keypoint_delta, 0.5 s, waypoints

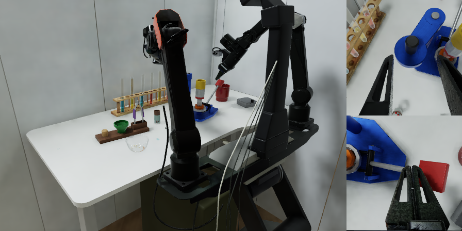R 225 332 1284, -48 82 32, 54 0 84, 0. L -9 242 1160, 38 50 78, 90 0 -43, 44. Camera 501, 0 39 92, 100 0 0

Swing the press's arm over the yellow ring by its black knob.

R500500500500500500500500500 L511526524496501501504501497
